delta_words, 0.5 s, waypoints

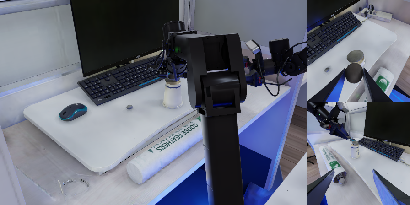R 273 407 926, -98 17 -6, -6 -1 100, 87. L 65 382 859, 0 67 74, 100 1 0, 40. Camera 516, 0 49 87, 100 0 0

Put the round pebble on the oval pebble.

R open 1 L left 1 down 2 away 26 tipaway 0 close 3
